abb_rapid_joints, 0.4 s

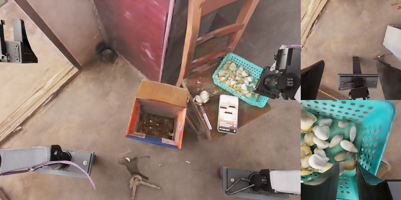R joints 0 97 57 -26 8 17, 345 -374 41, 40 -15 -90, -32 -95 1, 26. L joints 11 86 110 -87 5 9, 280 407 308, 46 0 -89, 1 -100 1, 87. Camera 67 -1 735, 27 7 -96, 10 -99 -4
T_ROB_R: MoveAbsJ [0.3,96.8,57.0,-26.4,8.5,16.7], vmax, fine, tool0;
T_ROB_R: g_MoveTo 25.8;
T_ROB_L: MoveAbsJ [11.2,86.4,110.0,-86.6,5.1,9.4], vmax, fine, tool0;
T_ROB_L: g_MoveTo 87.0;

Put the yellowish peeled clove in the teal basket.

T_ROB_R: MoveAbsJ [0.1,96.4,56.3,-25.2,7.4,15.6], vmax, fine, tool0;
T_ROB_R: g_MoveTo 18.7;
